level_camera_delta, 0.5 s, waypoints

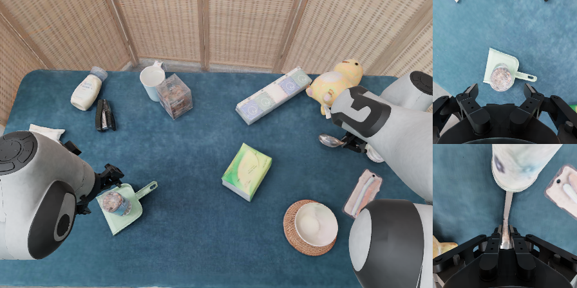R 427 801 328, -5 100 0, -5 0 -100, 12. L -271 675 128, 0 100 1, 71 -1 70, 84. Camera 838, 1 93 37, 100 -1 0

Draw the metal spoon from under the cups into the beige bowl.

R447455471494504494488 L500500500500500500501
